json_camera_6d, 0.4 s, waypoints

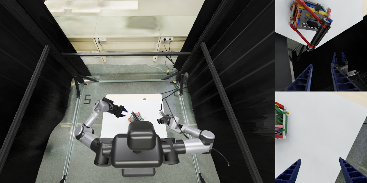R 255 295 1241, -30 -2 95, 85 -45 25, 75. L -115 230 1130, 62 38 69, 45 -89 8, 37. Camera 1440, 1 -42 -91
{"right": {"position": [0.255, 0.295, 1.241], "rotation": [-0.427, -0.891, -0.153, 0.854, -0.454, 0.255], "gripper": 0.075}, "left": {"position": [-0.115, 0.230, 1.130], "rotation": [-0.640, -0.265, 0.721, 0.455, -0.887, 0.078], "gripper": 0.037}}

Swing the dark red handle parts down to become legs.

{"right": {"position": [0.254, 0.295, 1.242], "rotation": [-0.428, -0.891, -0.153, 0.853, -0.454, 0.256], "gripper": 0.075}, "left": {"position": [0.020, 0.288, 1.082], "rotation": [-0.567, -0.521, 0.638, 0.762, -0.626, 0.166], "gripper": 0.036}}
